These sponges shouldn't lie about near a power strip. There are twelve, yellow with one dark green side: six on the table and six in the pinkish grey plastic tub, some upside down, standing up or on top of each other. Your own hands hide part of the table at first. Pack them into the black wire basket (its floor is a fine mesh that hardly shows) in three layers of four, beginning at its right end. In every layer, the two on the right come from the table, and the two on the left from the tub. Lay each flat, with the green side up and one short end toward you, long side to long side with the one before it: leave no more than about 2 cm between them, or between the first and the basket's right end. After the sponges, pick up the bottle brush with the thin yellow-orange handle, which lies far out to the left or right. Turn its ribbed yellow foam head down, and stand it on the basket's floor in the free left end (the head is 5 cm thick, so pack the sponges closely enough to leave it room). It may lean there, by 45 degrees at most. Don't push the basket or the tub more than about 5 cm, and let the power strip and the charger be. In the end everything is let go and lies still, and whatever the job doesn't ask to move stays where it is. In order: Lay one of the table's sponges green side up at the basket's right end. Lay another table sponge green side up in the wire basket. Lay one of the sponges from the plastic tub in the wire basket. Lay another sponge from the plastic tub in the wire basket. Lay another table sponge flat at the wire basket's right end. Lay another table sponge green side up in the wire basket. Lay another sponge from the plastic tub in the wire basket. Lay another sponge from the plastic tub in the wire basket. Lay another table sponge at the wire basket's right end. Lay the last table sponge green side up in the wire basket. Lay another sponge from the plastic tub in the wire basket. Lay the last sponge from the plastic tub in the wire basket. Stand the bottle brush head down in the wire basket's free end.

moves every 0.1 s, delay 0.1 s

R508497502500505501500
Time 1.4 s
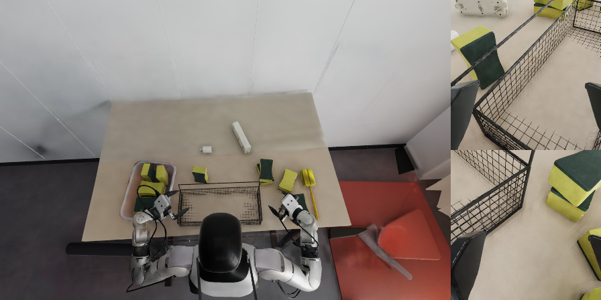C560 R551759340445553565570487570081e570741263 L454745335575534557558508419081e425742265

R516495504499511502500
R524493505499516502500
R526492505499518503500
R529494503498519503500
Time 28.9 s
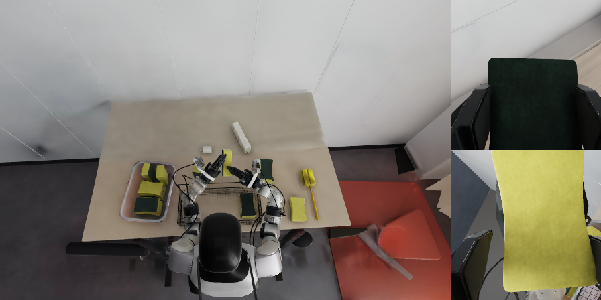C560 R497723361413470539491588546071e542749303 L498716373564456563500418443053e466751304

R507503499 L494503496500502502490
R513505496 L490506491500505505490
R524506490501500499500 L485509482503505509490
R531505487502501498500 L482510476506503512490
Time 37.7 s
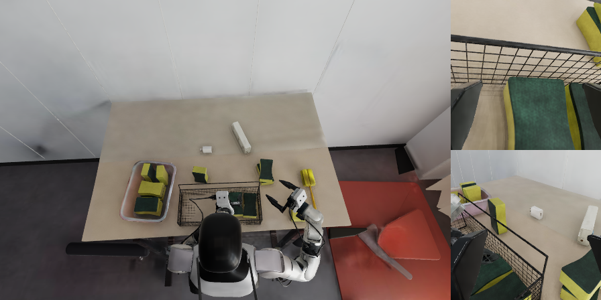C560 R543727341424507564564499577079e568744270 L501763346521549585596472493077e460759287

L468482500512494496500
L464482501513492497500
L465484501512491497500
L465482502513489497500
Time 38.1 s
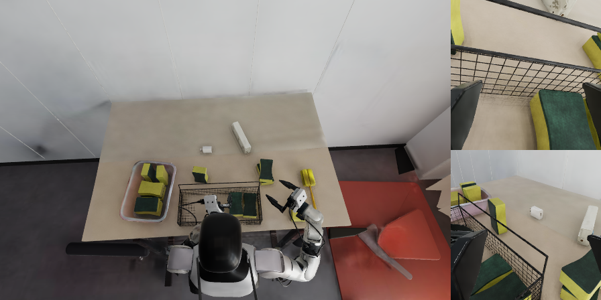C560 R543727341424507564564499577079e568744270 L491758345517538591595469495077e453760279

L462481502513487498500
L466484502511488499500
L465483502511487500500
L461482502511484501500
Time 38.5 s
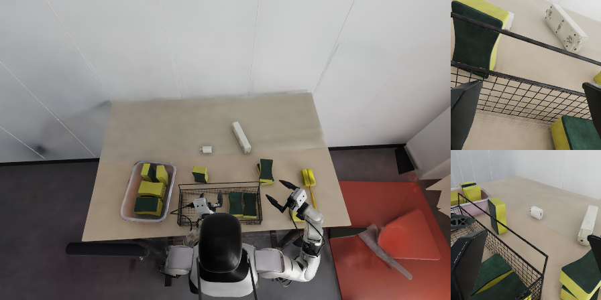C560 R543727341424507564564499577079e568744270 L480753346506525597594466503077e448759273

L468486502509487501500
L467486503509485502500
L462486504509482503500e494498499
L469490503506486502500e494498501
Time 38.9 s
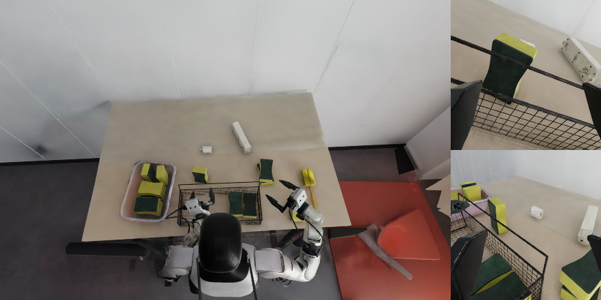C560 R543727341424507564564499577079e568744270 L470748347491514599593466514077e447759271

L469491505505485503500
L463489507506482503500
L469492506505485503500
L468492508504484503500
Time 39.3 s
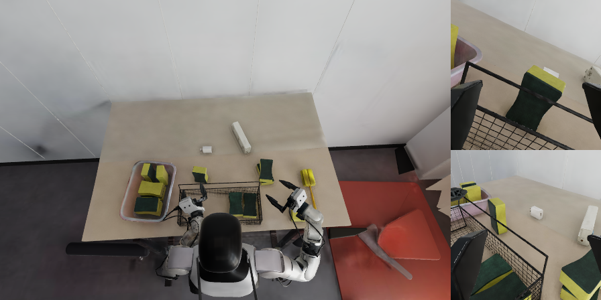C560 R543727341424507564564499577079e568744270 L459743349472506596590466528077e446758273

L464490511504482503500
L467492510503484503500
L465495511501484503500
L462494514501482503500
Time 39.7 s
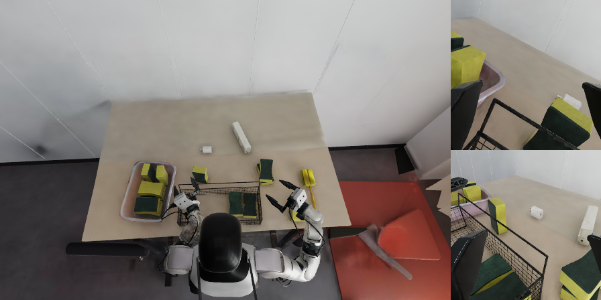C560 R543727341424507564564499577079e568744270 L450740353458501591585466540077e447759277

L465494513500484502500
L464497514498483501500
L461497515497483501500
L462498515497484501500
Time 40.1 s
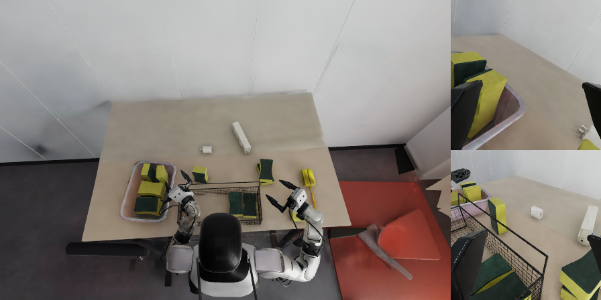C560 R543727341424507564564499577079e568744270 L440737358443499582578467554077e448758285

L461501515495483500500
L459501517495482499500
L463502515495484498500
L464507515492483496500
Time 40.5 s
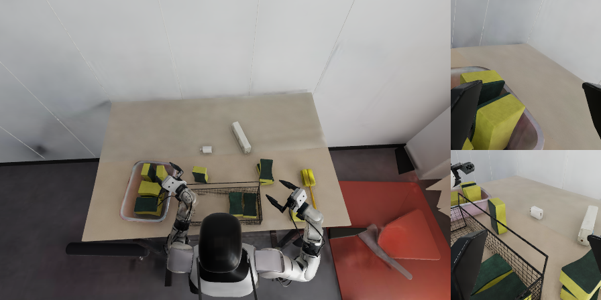C560 R543727341424507564564499577079e568744270 L429736365429502571567469568077e449755295

L465508516491482495500
L474508511492486496500e511489522
L481513508491486495500e514489520
L484512508490485495500
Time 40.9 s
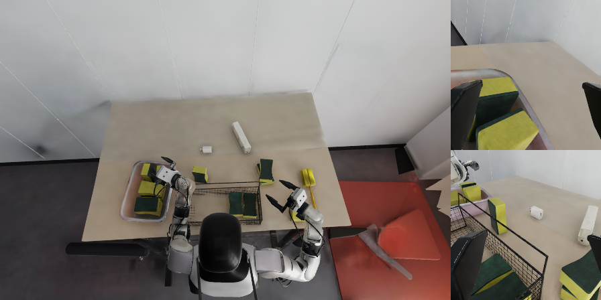C560 R543727341424507564564499577079e568744270 L420739371418514556551472581077e452749305

L488512507488483494500
L493517504487483492500
L500515500488486493500
L502511498490489494500
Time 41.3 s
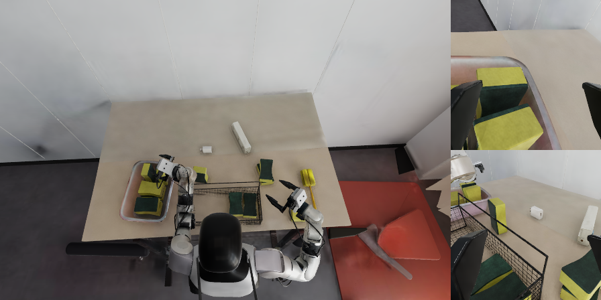C560 R543727341424507564564499577079e568744270 L418743374412527540535479591077e457743312

L503508497492491496500e515486511
L501502498495494498500e513490508
L501501497496495499500
L500498497496495499500
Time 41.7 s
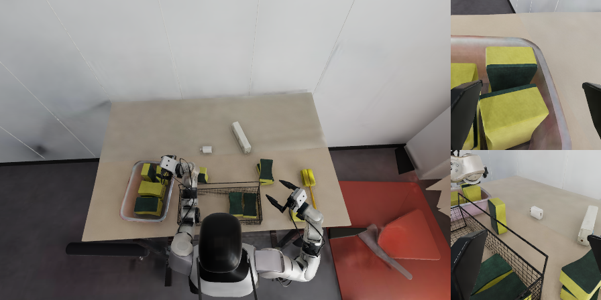C560 R543727341424507564564499577079e568744270 L420747373411536529526485596077e462738316

L505498499495495498500
L506498499496495498500
L503498499497497499500
L501497500
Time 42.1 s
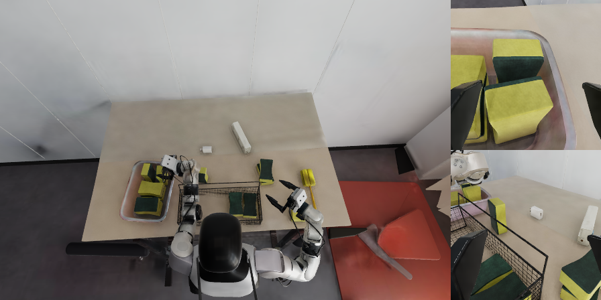C560 R543727341424507564564499577079e568744270 L422748373412541523520490597077e463735318

L499494501e505497502
L499493501
L498492501
L498491501502499502500
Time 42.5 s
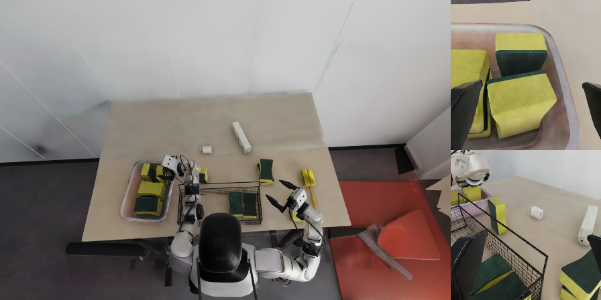C560 R543727341424507564564499577079e568744270 L422748372412542521519491598077e464735318

L500493502
L500496501
hold
hold
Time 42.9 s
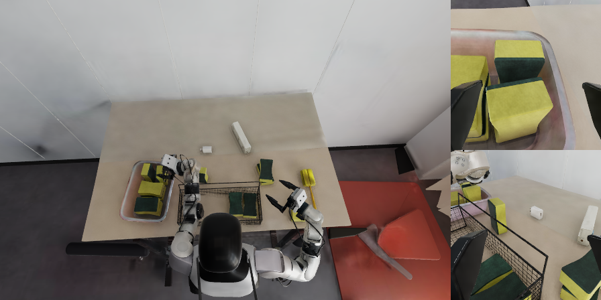C560 R543727341424507564564499577079e568744270 L421747373411541521519490598077e464734319

hold
hold
L492499503503504502490
L483497505507507505490
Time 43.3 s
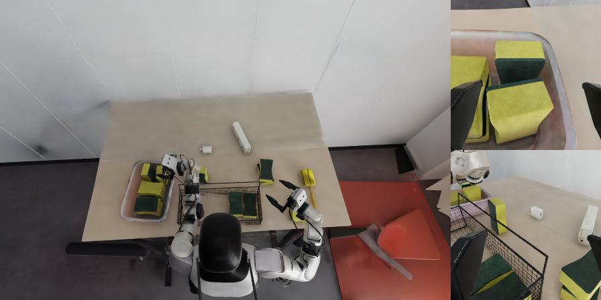C560 R543727341424507564564499577079e568744270 L421747373411540522520490598075e464735318

L475494506510510507485
L474492506512511507490
L475491505513513507491
L475491504513513507495
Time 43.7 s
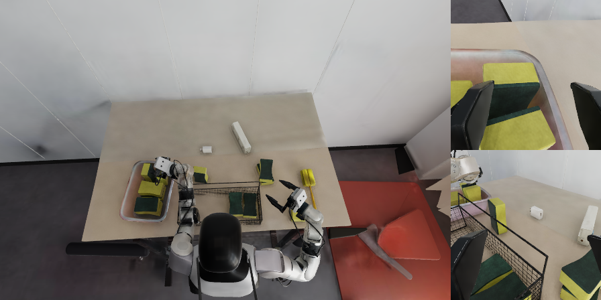C560 R543727341424507564564499577079e568744270 L413746374412531536531481593058e459741314

L476491501513515507500
L477492499513516506500
L481493494513518506500
L484494491512519505500
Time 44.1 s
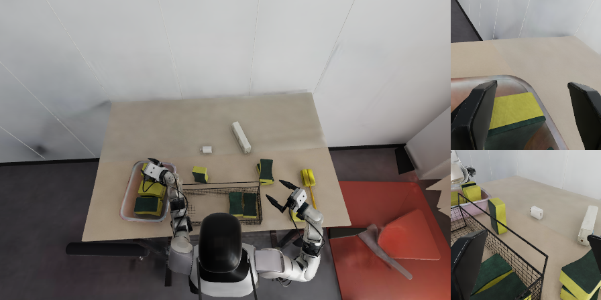C560 R543727341424507564564499577079e568744270 L404745375420516558553472580054e451748305

L489494485510520504500
L492494482508520504500
L498495480505521503500e484511463
L501496478502521503500e485508463
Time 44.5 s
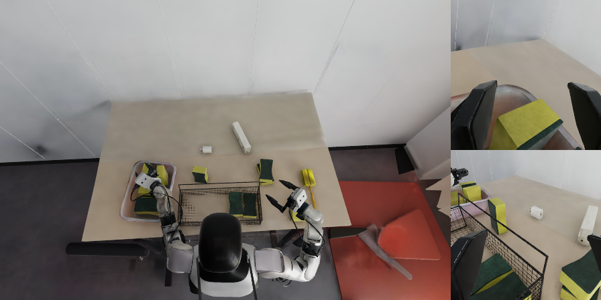C560 R543727341424507564564499577079e568744270 L401745370434507575570469564054e445753294

L505495477499521502500
L507495476496520502500
L510494479494520501500
L511496481491519501500
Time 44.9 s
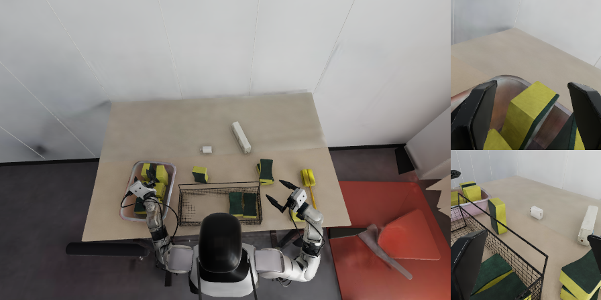C560 R543727341424507564564499577079e568744270 L404744363456508589585473545054e439754282

L511497484489518501500
L511498486487516501500
L510499489485515501500
L510500492484513501500
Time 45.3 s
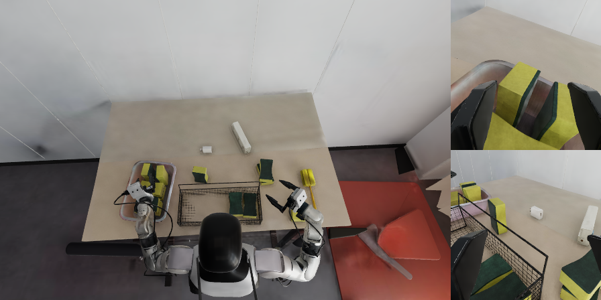C560 R543727341424507564564499577079e568744270 L409743359477520595594480527054e431749278

L509502495483512501500
L508504498482511501500
L506506501481509502500
L508508503481508503500
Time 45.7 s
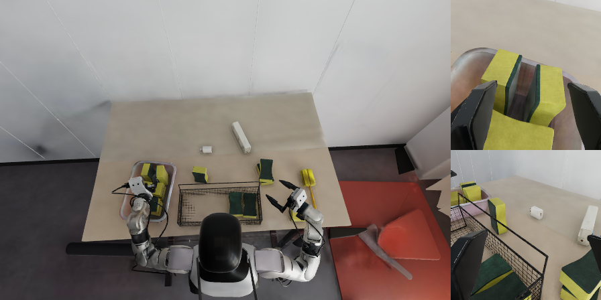C560 R543727341424507564564499577079e568744270 L414742360491538592598487514054e425741281

L507511505483506503500
L505513504485504503500
L502513503487503502500
L500510502490502502500
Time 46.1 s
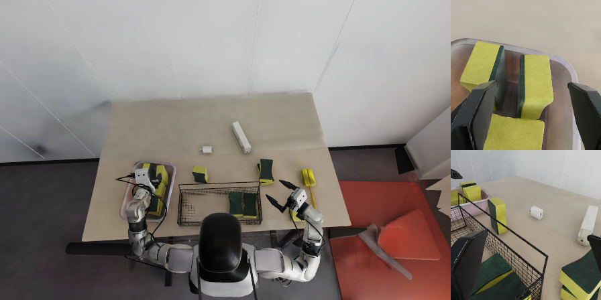C560 R543727341424507564564499577079e568744270 L418744363498554584600494506054e422734288

L498508502493500501500
L498506502494500501500
L497504502495499501500e496488502
L497505501495500502500e496487501
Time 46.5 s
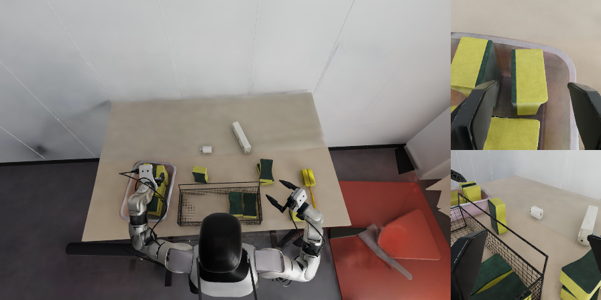C560 R543727341424507564564499577079e568744270 L420747365498562579600499503054e422731292

L499503501497500500500
L498500501
L496497499
L494496499
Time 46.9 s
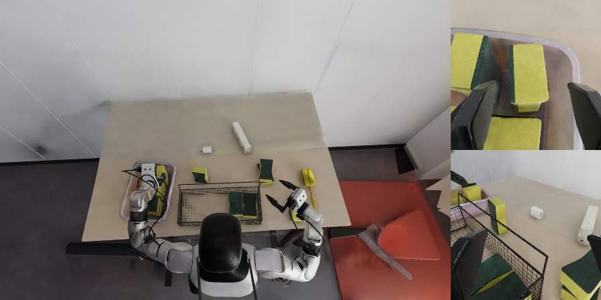C560 R543727341424507564564499577079e568744270 L421749366499565576600500502054e421728293

L494495499501498499500
L494495499501498499500
L496495499
L497496499
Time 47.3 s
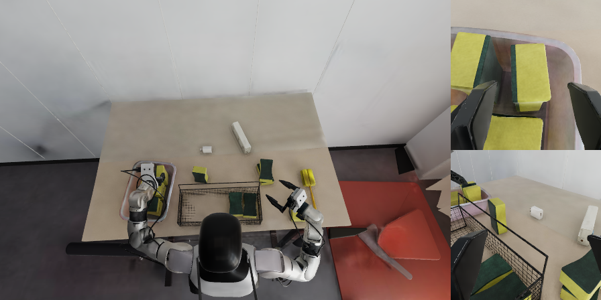C560 R543727341424507564564499577079e568744270 L420749366499564576600499502054e421728293

L498499499
hold
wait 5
L501504503495499500500
L502509506490498500500
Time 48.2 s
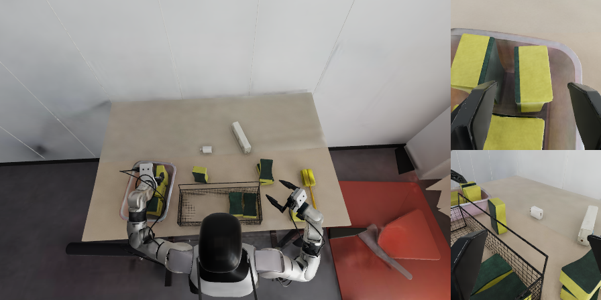C560 R543727341424507564564499577079e568744270 L420748366498564576600499503054e421727294

L503514507486498500500
L502520504482498501500
L499521501481498501500
L499522500480499500500
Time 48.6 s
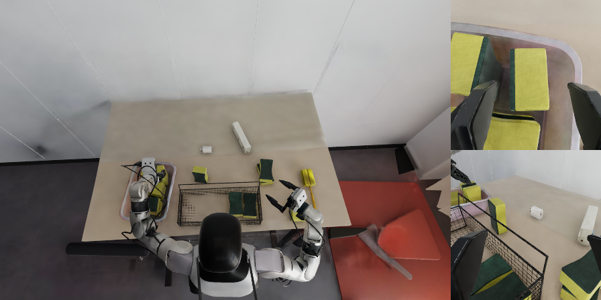C560 R543727341424507564564499577080e568744270 L421750369497576565600499506054e425722302

L499524498483500500500e509483516
L499523497487500501500
L499520497492500502500
L500513500495500501500
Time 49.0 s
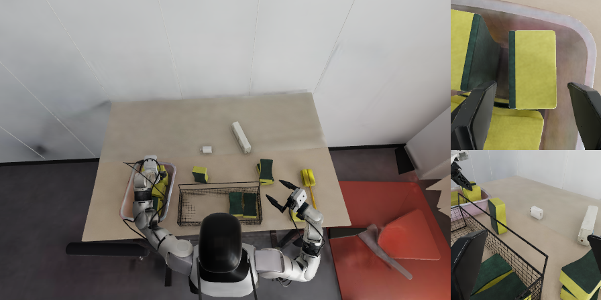C560 R543727341424507564564499577080e568744270 L420757368497585552600499507054e427718307

L503509503497501501500
L502508503497500501500
L502508503497501501500
L502505503
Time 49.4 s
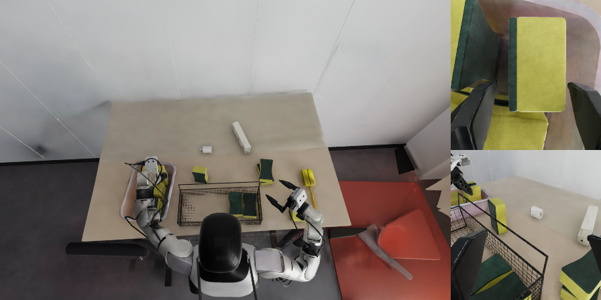C560 R543727341424507564564499577080e568744270 L420761368497588548600499508054e429717309

L502503503496501501500
L503501503493501501500
L502501502494501501460
L497503499496500503460
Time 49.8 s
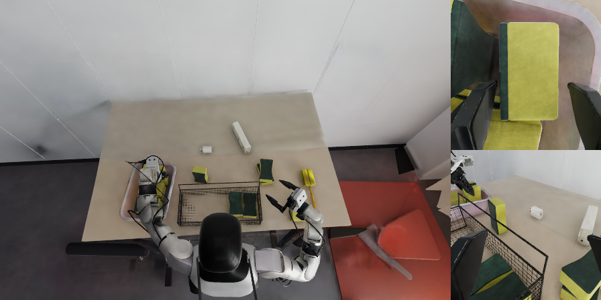C560 R543727341424507564564499577080e568744270 L421761369498590544600498508047e431715311

L498503499498501502471
L501501501499501502484
L501500501499501502484
L501499501500501502484
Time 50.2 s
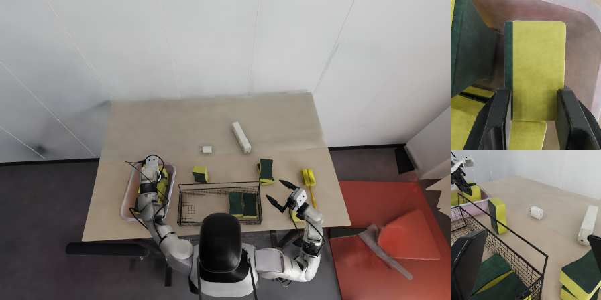C560 R543727341424507564564499577080e568744270 L420762368498591542600499508027e432714312

L502499501
L502499501
hold
hold
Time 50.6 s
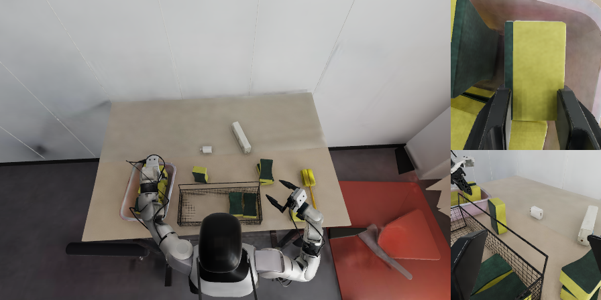C560 R543727341424507564564499577080e568744270 L420761368496591542600501508027e432714312

hold
L500493500
L500486500501500500490
L499475500505503499490
